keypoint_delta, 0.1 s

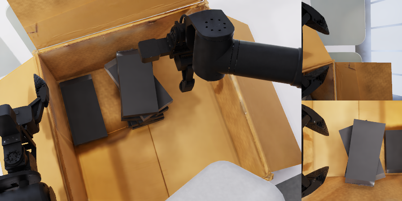R 74 1017 404, -11 99 -2, -27 -1 96, 92. L -340 873 339, -25 27 93, 97 1 26, 92. Camera 1132, 0 95 30, 100 0 0

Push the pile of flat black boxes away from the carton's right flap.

R489550510508500500505501499 L502501500500500501500500501
